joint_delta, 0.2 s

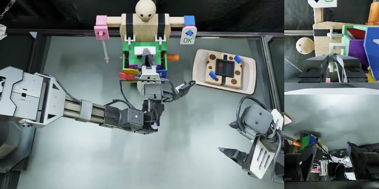R joints 29 -31 45 -40 60 76, -25 -184 202, 32 56 -77, -87 49 0, 60. L joints 1 37 2 91 90 -39, 227 19 186, 100 1 3, 3 0 -100, 8. Camera -176 27 808, 40 0 -92, 2 -100 0

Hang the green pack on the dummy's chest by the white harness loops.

R500500500500500500501 L500501500501500499515
